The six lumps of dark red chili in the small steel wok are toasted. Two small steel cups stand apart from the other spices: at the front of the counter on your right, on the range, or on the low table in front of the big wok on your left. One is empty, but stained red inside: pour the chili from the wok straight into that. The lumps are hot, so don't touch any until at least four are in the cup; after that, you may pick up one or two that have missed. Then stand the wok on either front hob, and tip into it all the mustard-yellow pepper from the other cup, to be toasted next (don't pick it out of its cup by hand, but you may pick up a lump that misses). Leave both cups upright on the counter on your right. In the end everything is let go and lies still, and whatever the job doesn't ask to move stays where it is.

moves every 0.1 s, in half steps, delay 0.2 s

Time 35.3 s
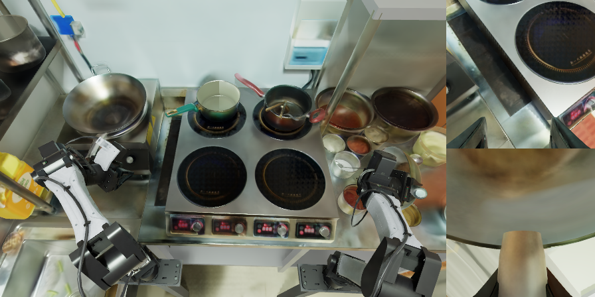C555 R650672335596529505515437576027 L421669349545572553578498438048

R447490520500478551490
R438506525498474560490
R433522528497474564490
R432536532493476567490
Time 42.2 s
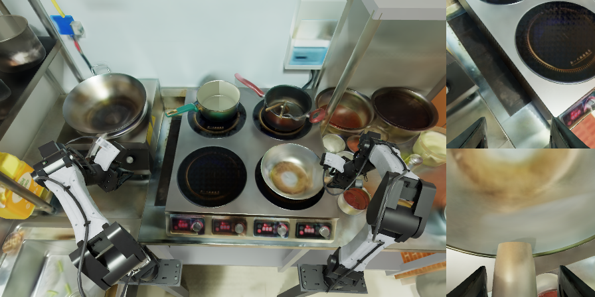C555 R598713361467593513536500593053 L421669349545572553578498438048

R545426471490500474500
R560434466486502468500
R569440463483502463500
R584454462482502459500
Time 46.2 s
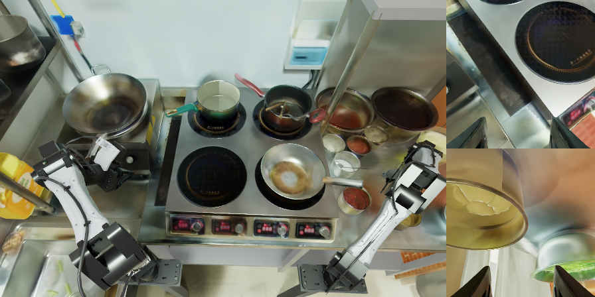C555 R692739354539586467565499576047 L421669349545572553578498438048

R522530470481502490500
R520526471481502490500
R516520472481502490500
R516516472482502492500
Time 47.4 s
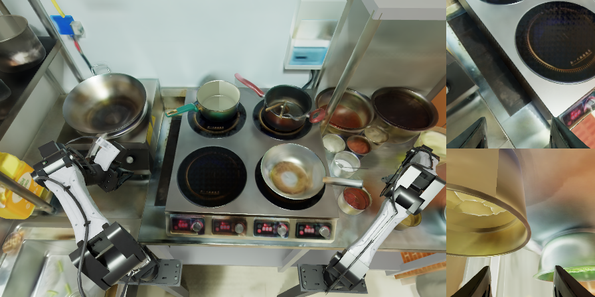C555 R695743350542581460566502575047 L421669349545572553578498438048

hold
hold
hold
hold
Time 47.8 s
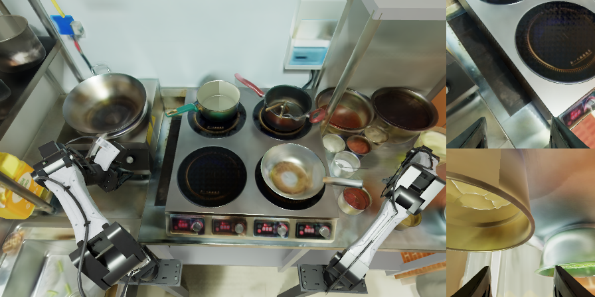C555 R695743350543581459566503575047 L421669349545572553578498438048

hold
hold
R501498504
R501498504
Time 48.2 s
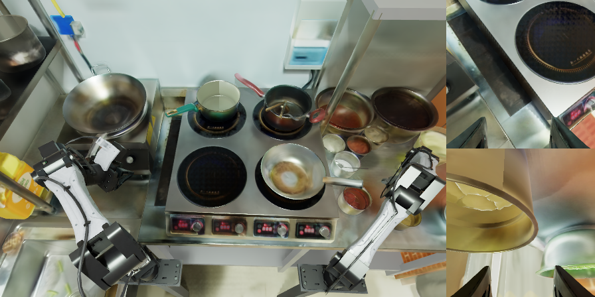C555 R695743349542581459566503575047 L421669349545572553578498438048

hold
hold
hold
R506520499
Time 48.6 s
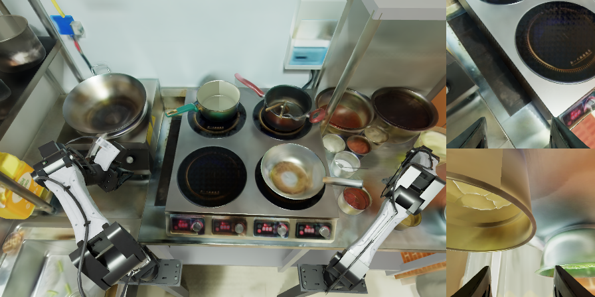C555 R695743350543581459566503575047 L421669349545572553578498438048

R513540495
R519560492
R522568489
R522560491
R519552495
R516540500503496497500
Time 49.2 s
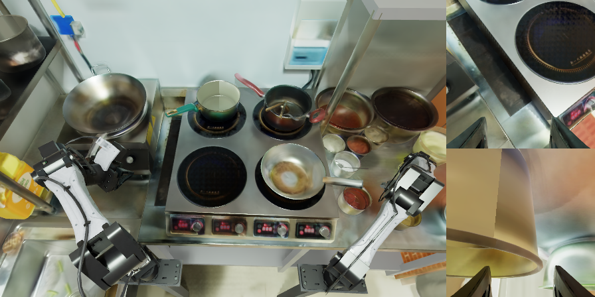C555 R697754347541581457568504574047 L421669349545572553578498438048

R513536501
R506526501
R504518499
R502512500
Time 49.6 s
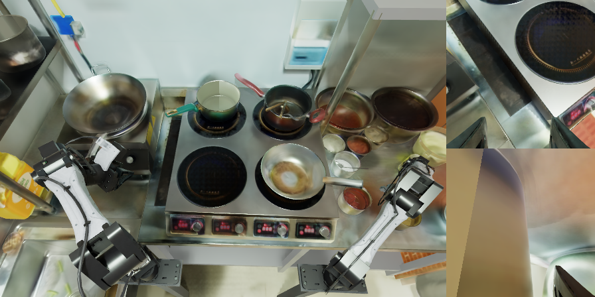C555 R699758347543580459567502574047 L421669349545572553578498438048

R500510498
R498510499500498502460
R498508499500498502460
R497508497500498502472
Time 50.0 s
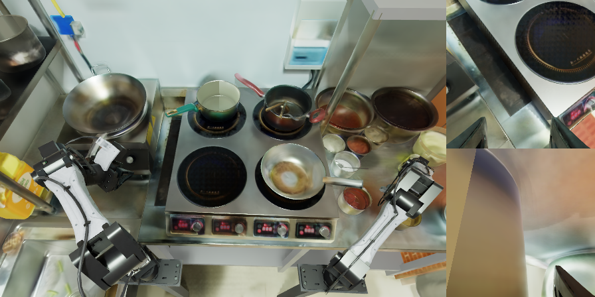C555 R699758347543580459567502574028 L421669349545572553578498438048

R500506498500500502488
R499506496500500502488
R499506496500500502488
R499496496
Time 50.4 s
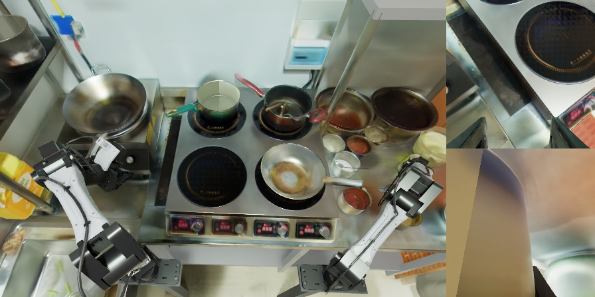C555 R699758347543581459566503575013 L421669349545572553578498438048

R499486496
R499470496
R499456496
R499438496
R500420498
R504422499
R507420504503500493490
R514420507504500491490
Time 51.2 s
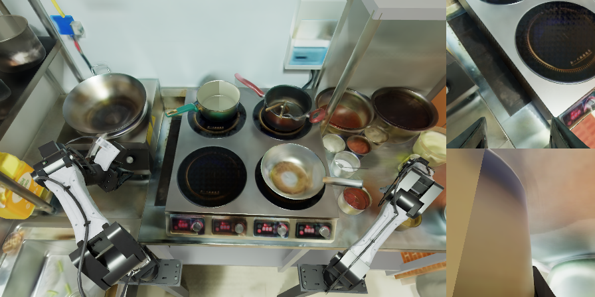C555 R697758346539582458566507575012 L421669349545572553578498438048

R516422509506500490490
R516424509504500491490
R514428509504500491490
R514432507504500491490
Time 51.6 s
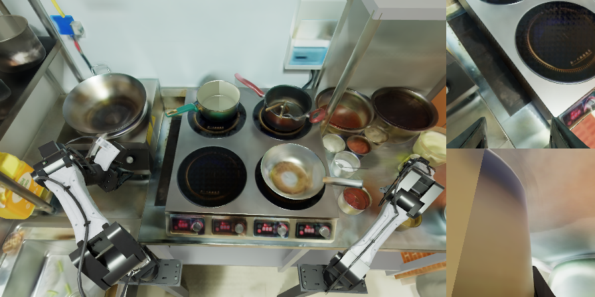C555 R697756346539582458566507575012 L421669349545572553578498438048

R514446507504500491490
R509466504503500493490
R503492497
R499510494
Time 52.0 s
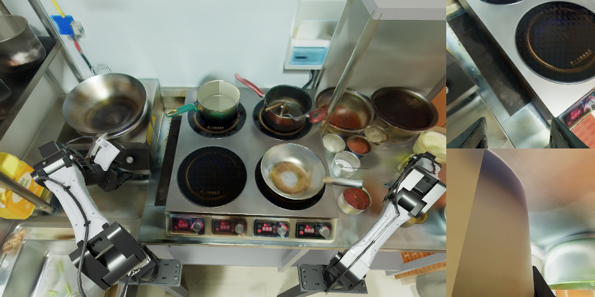C555 R699747348543582461566501575012 L421669349545572553578498438048

R498514492
R499512494
R499512496
R500512498
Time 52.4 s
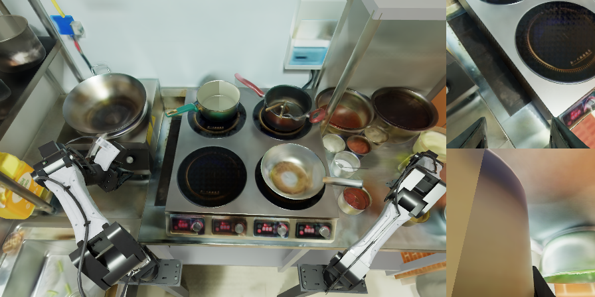C555 R699747347543581460566502575012 L421669349545572553578498438048

R500512500
R500512500
R500510500
R498510500
R500510500
R500510500
R498510500
R500506500
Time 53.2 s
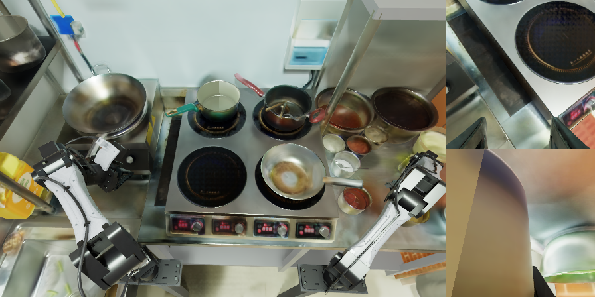C555 R699747347543581460566502575012 L421669349545572553578498438048

hold
hold
hold
R497478505506502501490
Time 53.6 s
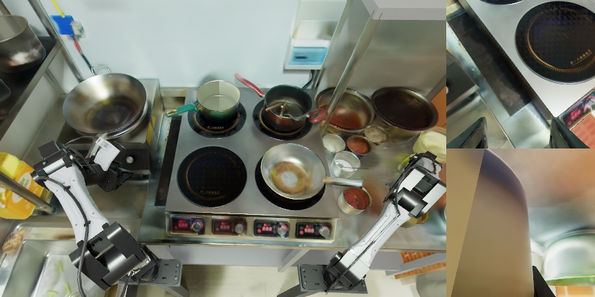C555 R699748347542582460566503575012 L421669349545572553578498438048

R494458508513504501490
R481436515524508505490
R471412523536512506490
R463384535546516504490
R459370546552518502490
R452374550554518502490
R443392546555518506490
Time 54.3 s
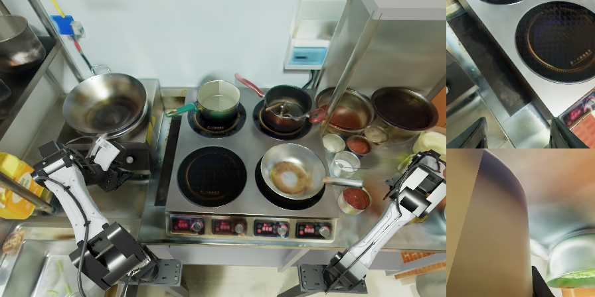C555 R695740348538587469570495571011 L421669349545572553578498438048

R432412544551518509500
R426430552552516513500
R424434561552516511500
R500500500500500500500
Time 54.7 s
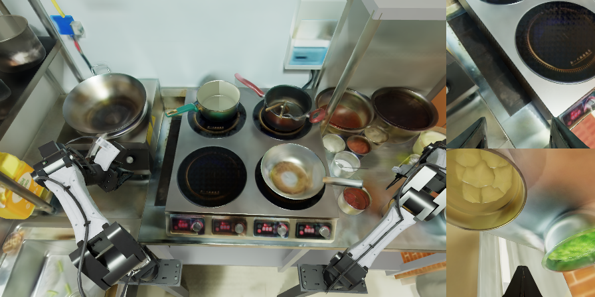C555 R688725351536592483575482563000 L421669349545572553578498438048

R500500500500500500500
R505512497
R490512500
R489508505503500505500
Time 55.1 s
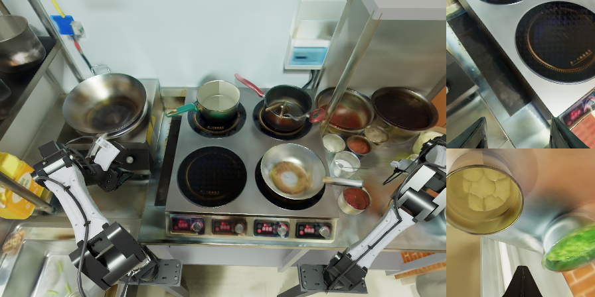C555 R687722352536592485576480562000 L421669349545572553578498438048

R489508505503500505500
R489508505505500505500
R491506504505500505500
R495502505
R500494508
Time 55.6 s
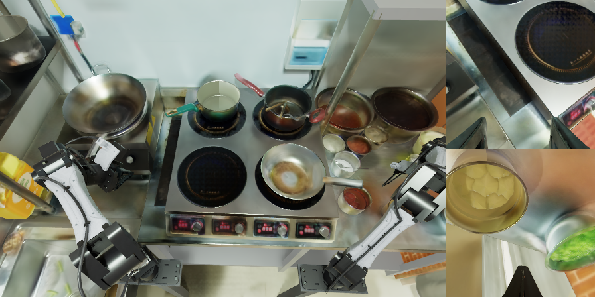C555 R685724351534593484576482562000 L421669349545572553578498438048

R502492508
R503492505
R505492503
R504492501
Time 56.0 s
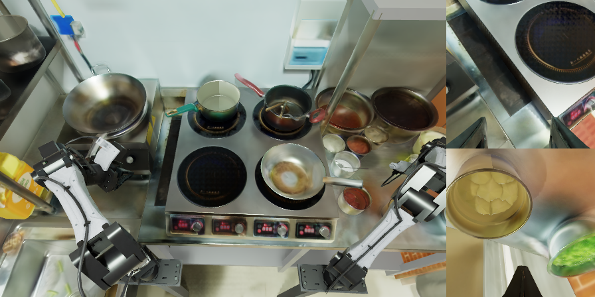C555 R685724352533593486576482562000 L421669349545572553578498438048

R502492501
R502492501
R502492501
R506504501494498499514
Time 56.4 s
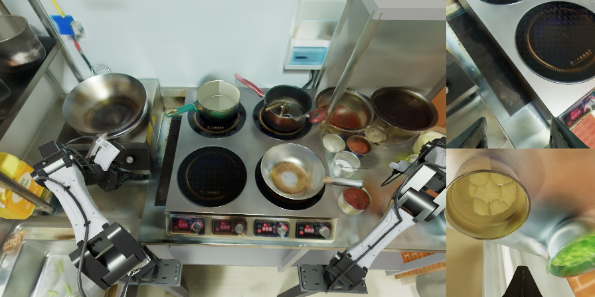C555 R685724353534593486576481562001 L421669349545572553578498438048

R513516501487492499509
R519534504480488501519
R520560497470484503511
R517590492458482504523
R511596487452482505516
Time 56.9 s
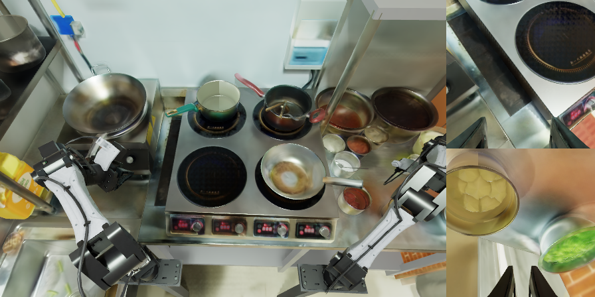C555 R689723355537592486574480564021 L421669349545572553578498438048

R506572490460484503509
R506558490466488502508
R505548485467492499508
R507550486469492499500
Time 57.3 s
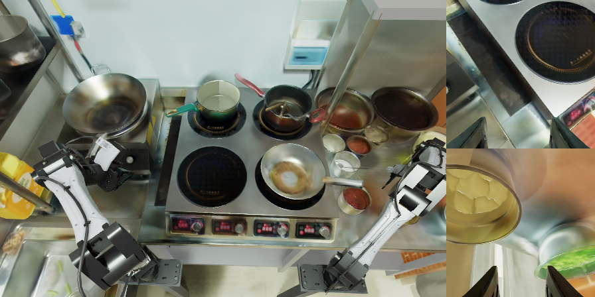C555 R691734355538589474570491571040 L421669349545572553578498438047

R498554484469494501500
R494554483474494504500
R494546483476494503500
R494542485480494503500
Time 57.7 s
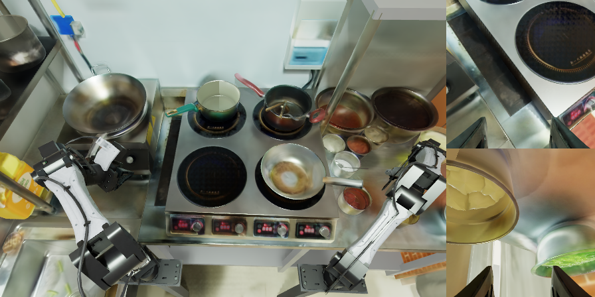C555 R694738354540586467569495572044 L421669349545572553578498438047

R497542486480496503500
R497546486482496504500
R495546487482496504500
R491540486483496506500
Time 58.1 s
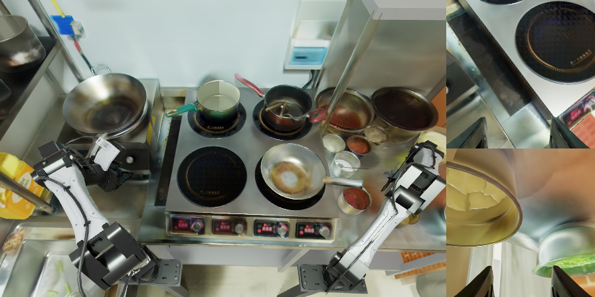C555 R695739354541584465569496572044 L421669349545572553578498438047

R491534488484496504500
R491530488487496505500
R489530488487496505500
R489530488487496505500
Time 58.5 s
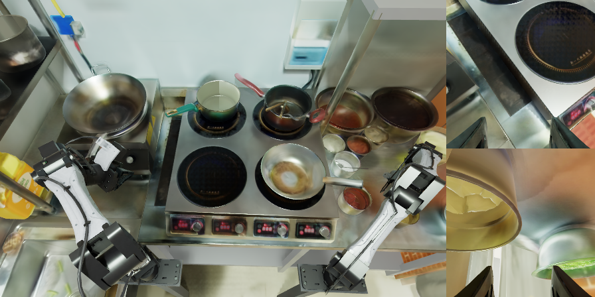C555 R695741354541584464569497572044 L421669349545572553578498438047

R489528490487496505500
R492520492491496504500
R495506497
R500494500
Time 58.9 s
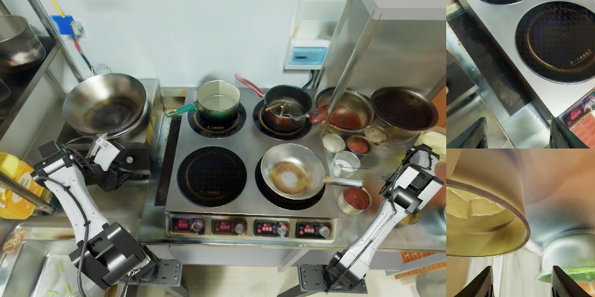C555 R694745352540583460568503574044 L421669349545572553578498438047

R502494500
R500494500
R500494500
R500494500
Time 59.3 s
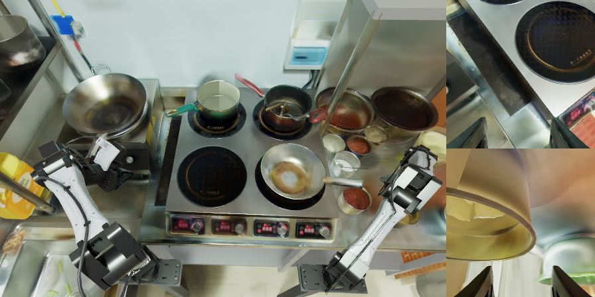C555 R694745352540583460567504574044 L421669349545572553578498438047

R500494500
R500494502
R502492501
R503492503
R503492503
R503490503
R503492503
R503492503
R503492503
R503492503
R503494503
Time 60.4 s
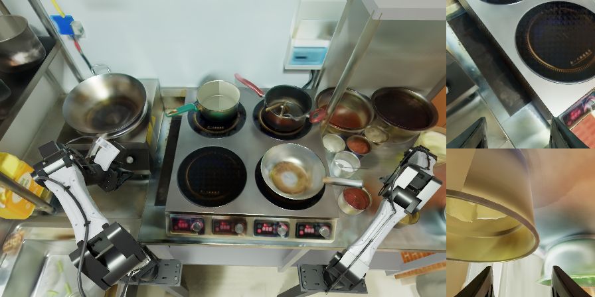C555 R693745352540583460567504574044 L421669349545572553578498438047

hold
hold
hold
R509518496500500498500
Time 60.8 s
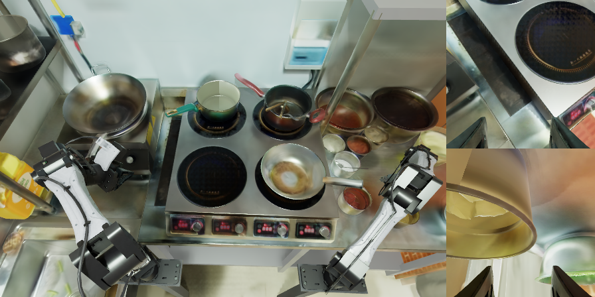C555 R694745352540583460567503574044 L421669349545572553578498438047

R517536492499500496500
R521554485
R522570479495500497500
R517580476492498500500
R514588470490500502500
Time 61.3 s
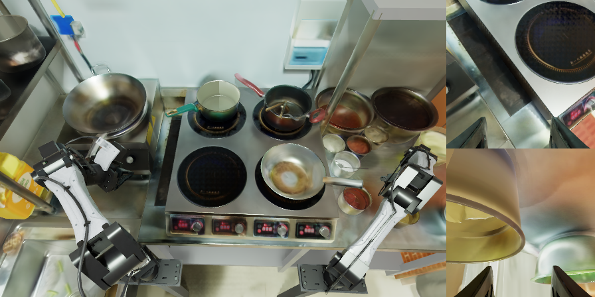C555 R696746354544582463567498575044 L421669349545572553578498438047

R505590468489500505500
R499588469489500507500
R496572474489500507500
R495560477491500506500
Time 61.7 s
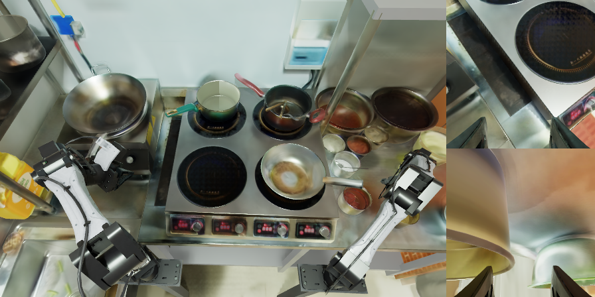C555 R699751352545582463566497575044 L421669349545572553578498438047

R495554477491500506500
R495550477491500506500
R492550475489500507460
R490550476489500507460
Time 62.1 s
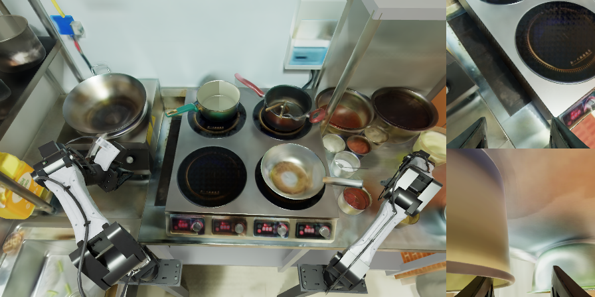C555 R699753352545581463566497575034 L421669349545572553578498438047

R491546478491500506476
R490540482493502506494
R490540482494502508494
R488540484494502508494
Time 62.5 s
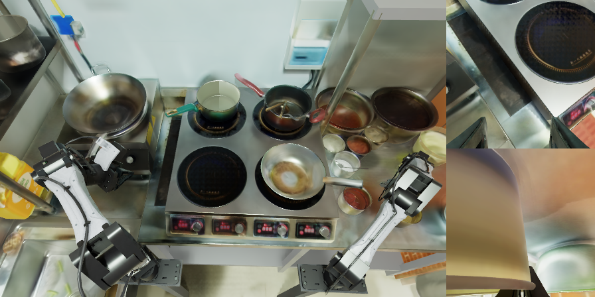C555 R699753352546580462566498575007 L421669349545572553578498438047

R486528485496502509494
R484516485496502511494
R485500487498502511494
R485486487498502511495
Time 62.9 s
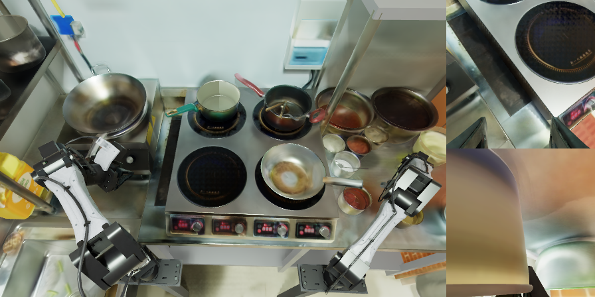C555 R700753351547579461566498575006 L421669349545572553578498438047

R485468487498502511495
R485450487498500511495
R485450487498500511495
R488452493500500508495
R491452498501500506495
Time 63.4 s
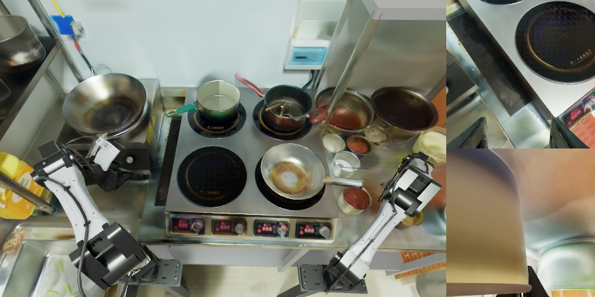C555 R699753350545579459566501575006 L421669349545572553578498438047

R492452502
R493452504
R495452505
R497454507
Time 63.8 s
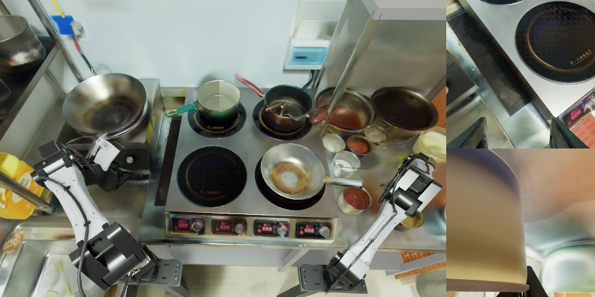C555 R698753349543580458566503575005 L421669349545572553578498438047

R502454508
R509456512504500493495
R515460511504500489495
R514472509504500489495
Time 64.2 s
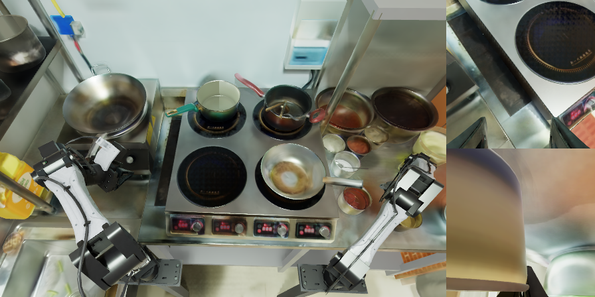C555 R696750348539582459566506575004 L421669349545572553578498438047

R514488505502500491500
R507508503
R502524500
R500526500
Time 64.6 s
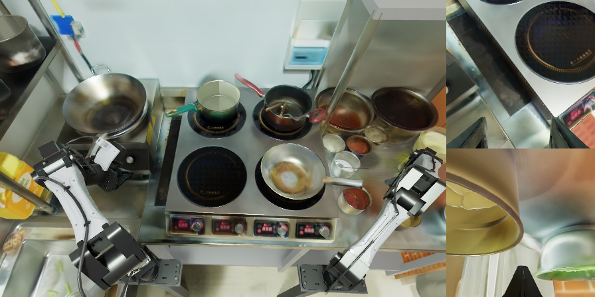C555 R699744349543581460566501575000 L421669349545572553578498438047

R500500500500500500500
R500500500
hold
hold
